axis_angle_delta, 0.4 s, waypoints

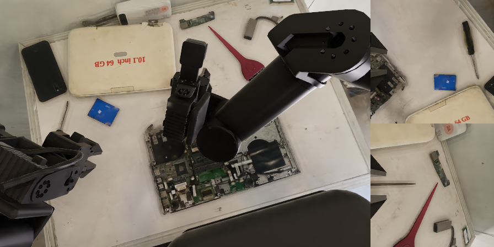R 475 -64 47, 65 -37 -67, -48 -88 2, 26. L 301 194 188, 19 -19 -96, 73 -63 27, 22. Camera 167 47 755, 26 -7 -96, -25 -97 0

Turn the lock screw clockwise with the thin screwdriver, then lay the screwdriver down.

right position: -1.2 0.9 4.4; rotation: 0.69 -0.65 0.33 0.9; gripper: 5.0
left position: 0.0 0.0 0.0; rotation: 0.53 -0.82 -0.23 0.1; gripper: 2.2
